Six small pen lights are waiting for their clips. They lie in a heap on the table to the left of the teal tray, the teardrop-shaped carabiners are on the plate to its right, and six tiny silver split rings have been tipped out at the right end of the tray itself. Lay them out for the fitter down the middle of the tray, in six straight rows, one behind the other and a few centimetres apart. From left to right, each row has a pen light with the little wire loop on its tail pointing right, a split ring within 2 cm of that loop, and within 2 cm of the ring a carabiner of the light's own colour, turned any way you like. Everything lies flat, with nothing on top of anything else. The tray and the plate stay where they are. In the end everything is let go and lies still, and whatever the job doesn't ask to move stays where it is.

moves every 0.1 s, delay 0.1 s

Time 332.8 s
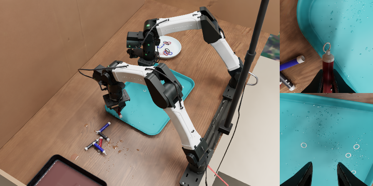C548 R510757515500600500546501589033 L476764458501600499594500535012

R509480530502496505500 L505484523504513503500
R509480530502496505500 L506486523503513503500
R511480533502496505500 L508488525503514502500
R515481541502497505500 L511488530503516502500
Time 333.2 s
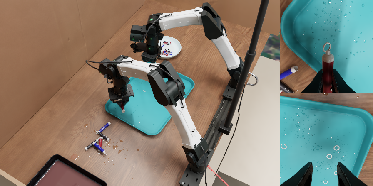C548 R514757525500600500545500589033 L479762465499600499597501523012

R510480532502497506500 L508489523503512501500
R511480531502497505500 L508489523503512501500
R512481533502496505500 L509488525503513501500
R516481540502496505500 L512488530503516502500
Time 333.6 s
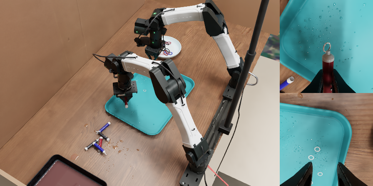C548 R518757535500600500546500589033 L483762471500600499599500511012

R512481532502497505500 L509488525503513502500
R511481531502496505500 L509489524503513501500
R511481532503496505500 L509488524503514501500
R515481540503496505500 L511489528503515501500
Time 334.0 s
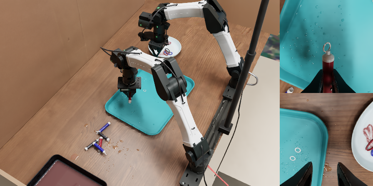C548 R523757546500600500545500589033 L488762478500600499600500497012

R511481531503497505500 L509488523503512501500
R510483531503497504500 L508489522503513501500
R510485534502496503500 L507488521503514501500
R513487541502497503500 L508489523503516501500
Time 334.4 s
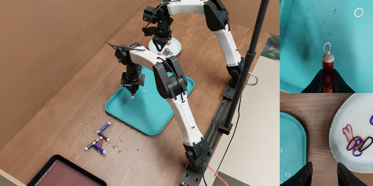C548 R527756554500600500546500589033 L491762483500600499599500486012

R508488535502497503500 L507489519503513501500
R510495533501497501500 L506490517503514501500
R510498533500496500500 L504490515503514501500
R512498536500496501500 L504490515503515501500
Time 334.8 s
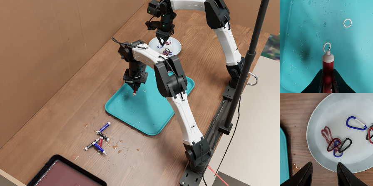C548 R532756566499600501546500589033 L494763488500600499596500473012

R509496529501497501500 L504490513503513501500
R507496522501497501500 L503498510503514501500
R504496517501497501500 L501504508503515501500
R505497517501497501500 L501509505501516500500
